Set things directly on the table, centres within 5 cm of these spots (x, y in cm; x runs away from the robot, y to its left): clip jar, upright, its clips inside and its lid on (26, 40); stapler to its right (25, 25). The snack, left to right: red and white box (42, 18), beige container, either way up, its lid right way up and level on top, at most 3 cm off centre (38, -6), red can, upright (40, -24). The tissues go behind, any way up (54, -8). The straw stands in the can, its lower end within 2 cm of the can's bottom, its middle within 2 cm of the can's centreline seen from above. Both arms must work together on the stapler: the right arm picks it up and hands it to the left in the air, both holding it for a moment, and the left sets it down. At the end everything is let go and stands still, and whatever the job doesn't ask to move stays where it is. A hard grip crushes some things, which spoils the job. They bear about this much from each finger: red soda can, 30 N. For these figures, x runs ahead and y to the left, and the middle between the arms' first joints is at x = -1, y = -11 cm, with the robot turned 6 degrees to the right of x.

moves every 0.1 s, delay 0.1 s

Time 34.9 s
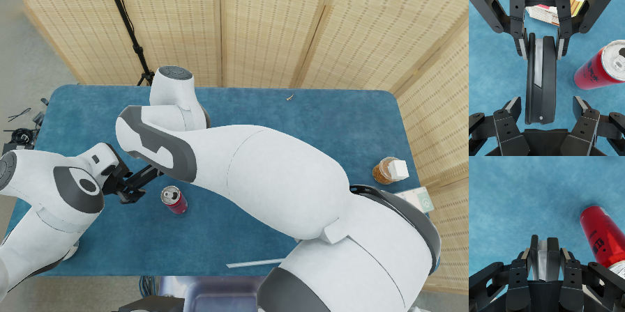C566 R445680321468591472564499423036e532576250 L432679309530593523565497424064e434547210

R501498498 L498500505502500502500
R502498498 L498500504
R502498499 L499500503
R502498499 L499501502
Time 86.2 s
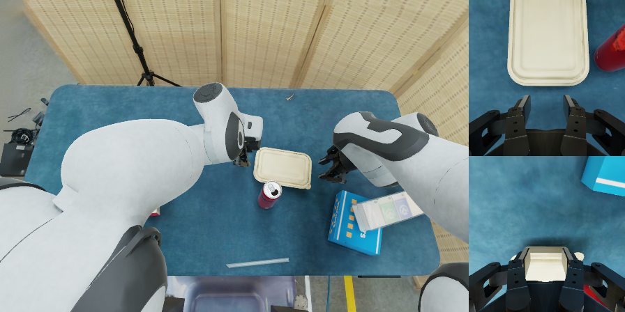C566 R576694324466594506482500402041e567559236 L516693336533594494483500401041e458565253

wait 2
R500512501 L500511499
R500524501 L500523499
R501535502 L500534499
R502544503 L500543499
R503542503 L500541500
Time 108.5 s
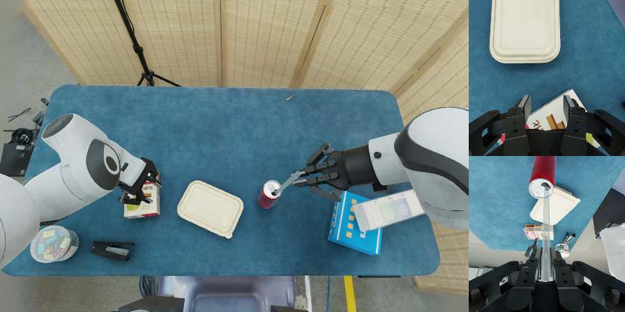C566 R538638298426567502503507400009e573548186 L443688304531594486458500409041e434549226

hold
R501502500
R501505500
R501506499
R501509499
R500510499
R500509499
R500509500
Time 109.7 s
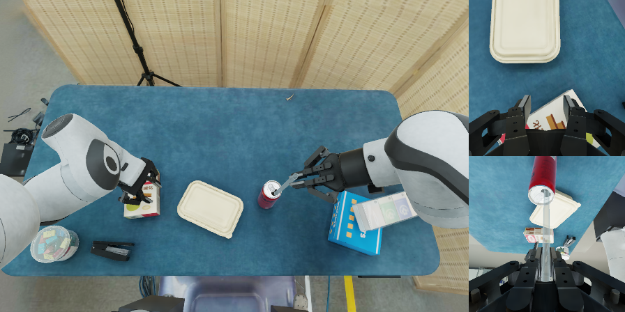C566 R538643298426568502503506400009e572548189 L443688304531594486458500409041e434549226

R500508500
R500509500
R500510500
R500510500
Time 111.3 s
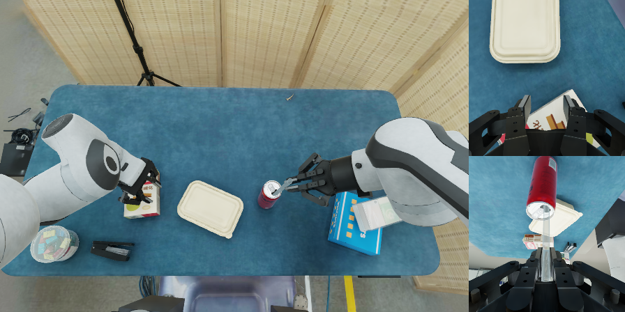C566 R537654298426568502503506400009e570547196 L443688304531594486458500409041e434549226

R500511500
R500511500
R500511500
R499509500
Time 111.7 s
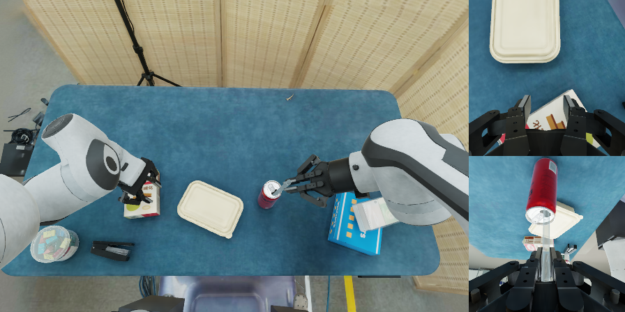C566 R537656299426567502503506400009e569547198 L443688304531594486458500409041e434549226

R499509500
R499509500
R500510500
R500510499
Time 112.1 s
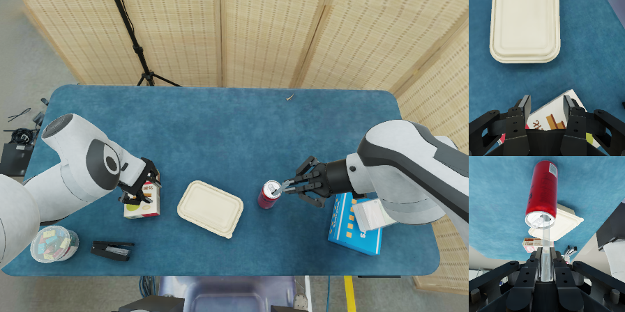C566 R537659299426568502503506400009e569547200 L443688304531594486458500409041e434549226

R500511499
R499511500
R499511500
R499509500
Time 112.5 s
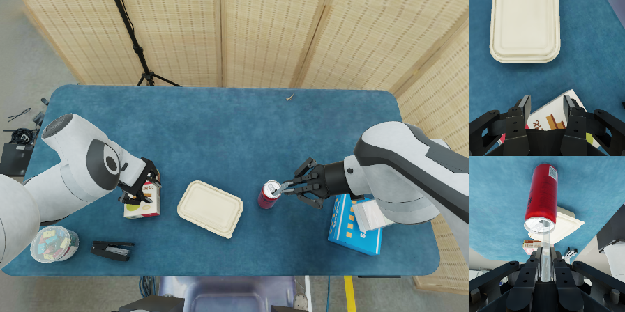C566 R537662299426567503503506400009e568547203 L443688304531594486458500409041e434549226

R500509500
R500509500
R500509500
R500510500
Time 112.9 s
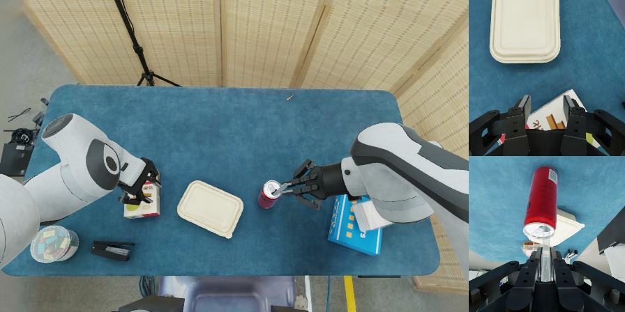C566 R537665299426567502503506400009e567548205 L443688304531594486458500409041e434549226

R499510500
R499511500
R499511500
R500509500
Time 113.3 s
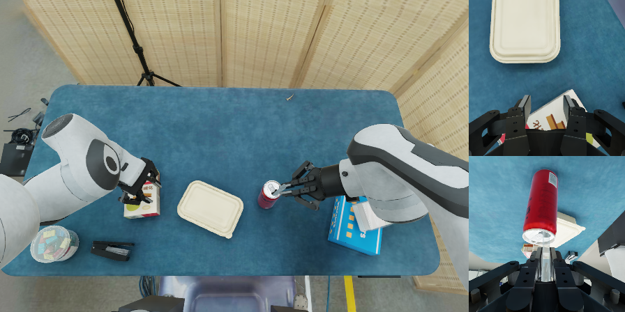C566 R537667299426567503503506400009e566548207 L443688304531594486458500409041e434549226

R500506500
R500503501
hold
hold
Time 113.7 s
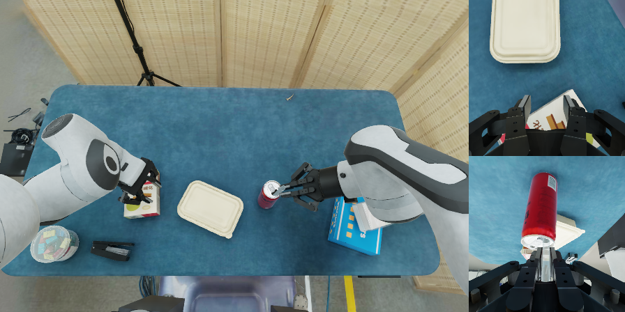C566 R537670299426568502503506400009e565548209 L443688304531594486458500409041e434549226

hold
hold
R500499501500500501536 L494497498
R500499501500500501536 L488494496
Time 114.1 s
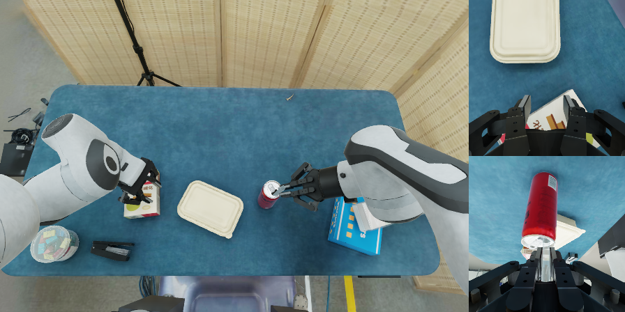C566 R537669299426567502503506400010e565548209 L443688304531594486458500409041e434549226

R500499500500500501535 L482491493
R500499500500499500527 L477489490
R510488499500499500518 L474488486
R520477499500499500510 L472487484
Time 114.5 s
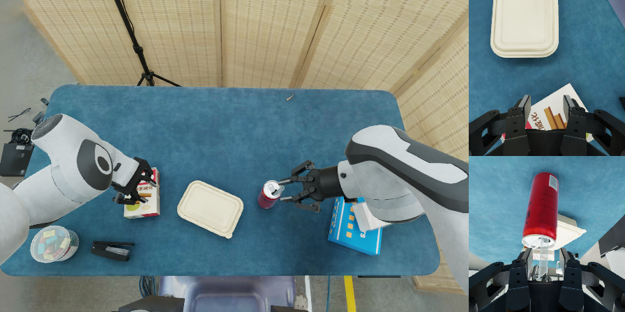C566 R537669300426567503502507400040e565548209 L439686304532594488459502409041e433549224

R521475498 L477489486
R532477495499499498500 L485492489
R540483491498499496500 L492495491
R547488489498499495500 L496498493498502501500
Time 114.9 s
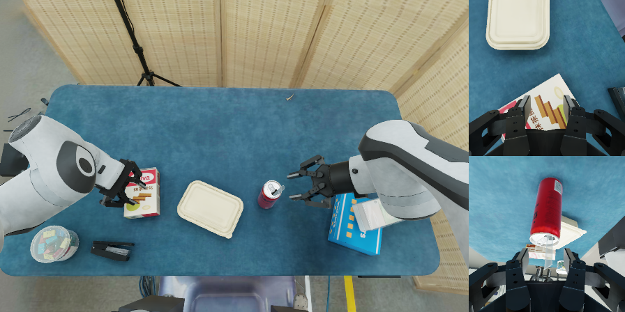C566 R543665301427568504504510401046e567548207 L433683302532594489460503409041e431548220

R536491489497499496500 L497499493498502501500
R537495490498499495500 L497500494498502501500
R538500489498498494500 L497499494498502501500
R543503489498497492500 L497499495
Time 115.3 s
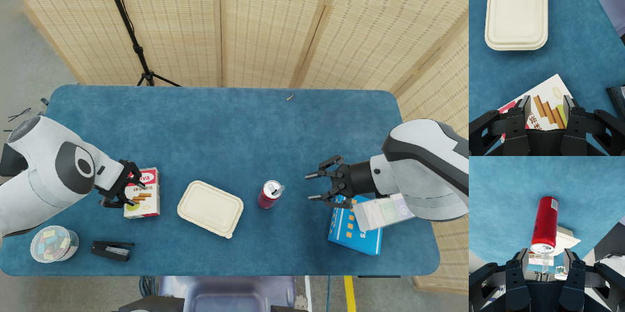C566 R555664300430571504504510401046e569548205 L433683301532594488459502409041e431548220

R536502490498498494500 L498499497
R538505491499497493500
R541508491499496493500
R547512491500496491500
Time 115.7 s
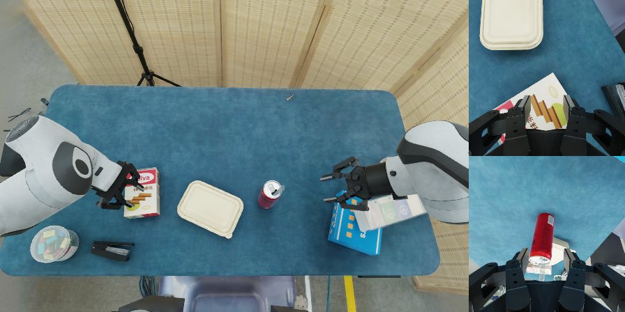C566 R566665299435576504505510401046e570548205 L432683300531594487458501409041e431548219

R539511492499497493500
R541512492499497493500
R543512493500496492500
R549514493500496490500
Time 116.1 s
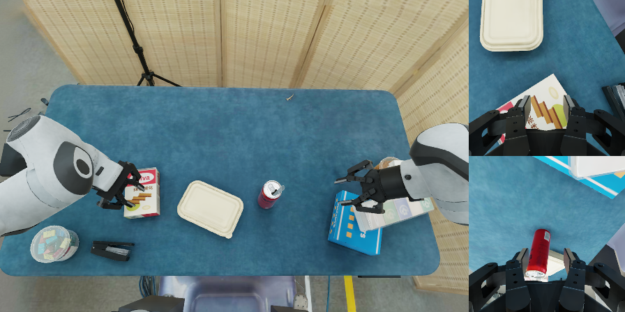C566 R577668297439579504507511401046e570548208 L432683300531594486457501410041e431548219

R540511494500497492500
R542512494500497491500
R544513494500497491500
R550515493500496490500
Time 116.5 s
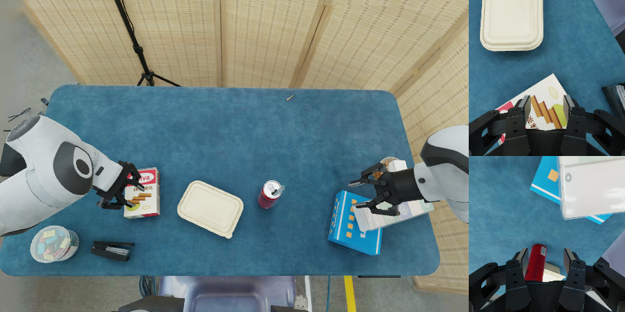C566 R588671296445583504510512401046e570549211 L432683300531594486458501409041e431548219

R541512494500497491500
R543513494500497491500
R544514494500497491500
R549515493500496490500
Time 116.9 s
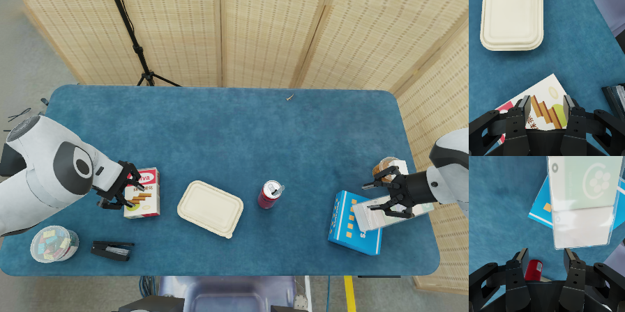C566 R599675296451587505513513402046e571550215 L432683300531594486458501409041e431548219

R541512493499497492500
R543513493499497492500
R545513494500497491500
R548514494500497490500
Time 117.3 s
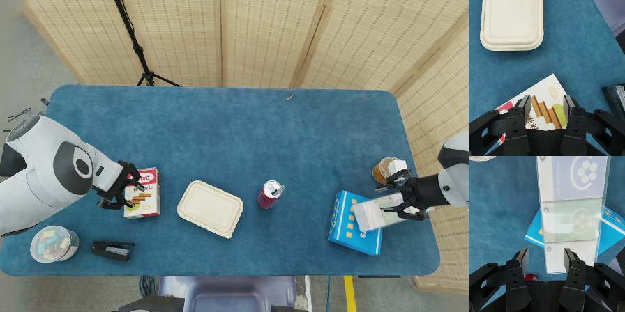C566 R611678295457590506515514402046e571552219 L432683300531594486458501409041e431548219

R541512494500497492500
R537511494500497493500
R532510494500498494500
R529509495500498494500
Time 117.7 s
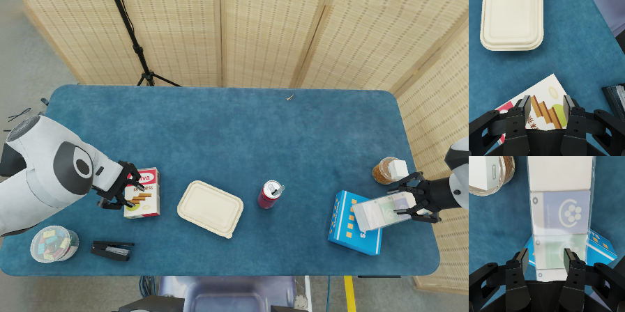C566 R622681294463593506518514403046e572553224 L432683300531594486458501409041e431548219

R526508496500499495500
R522506497500499496500
R519505498500499497500
R516504498
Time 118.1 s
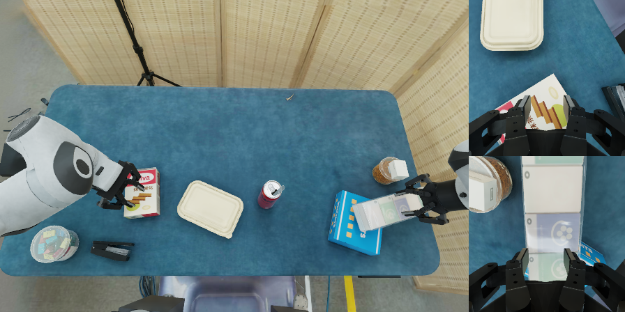C566 R628683293467594506520513403046e573555227 L432683300531594486458501409041e431548219

R515504498500500497500
R515504498
R514505498501500498500
R512504499
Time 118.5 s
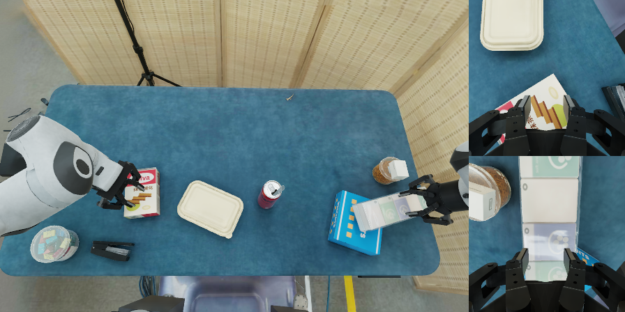C566 R631684292469595506521513403046e574555228 L432683300531594486458501409041e431548219

R509503499
R506502500
R504501500
R504501500
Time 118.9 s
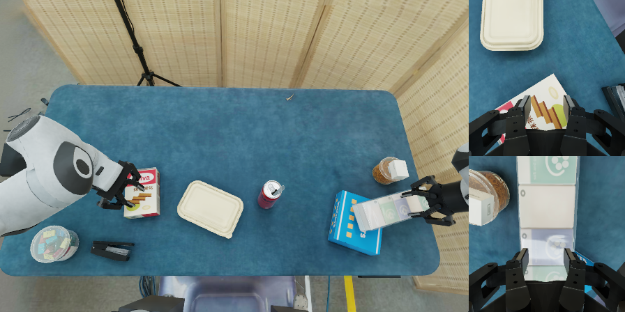C566 R633685292470595506522513403046e574556229 L432683300531594486458501409041e431548219

R503501500
R503501500
R502501500
hold
hold
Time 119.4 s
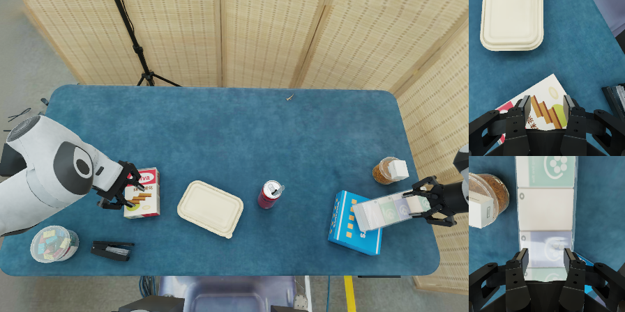C566 R634685292470595507521514403046e574556229 L432683300531594486458501409041e431548219

hold
hold
hold
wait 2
R500500500499500499539
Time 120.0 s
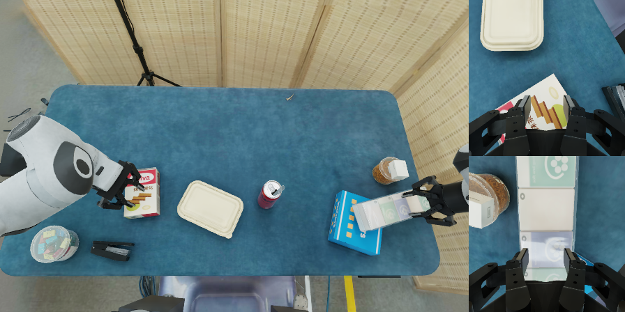C566 R634685292470595507521514403046e575556229 L432683300531594486458501409041e431548219

R500500500499500499539
R497509501499500500536
R494517501499500501528
R493521501499500501520
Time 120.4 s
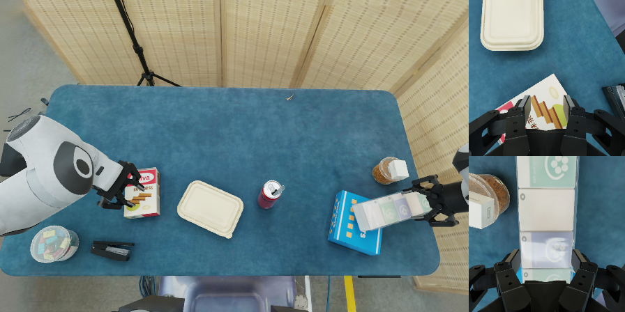C566 R634685292470595507521514403069e574556230 L432683300531594486458501409041e431548219

R493523500499500500512
R495521499
R495517499
R495513498
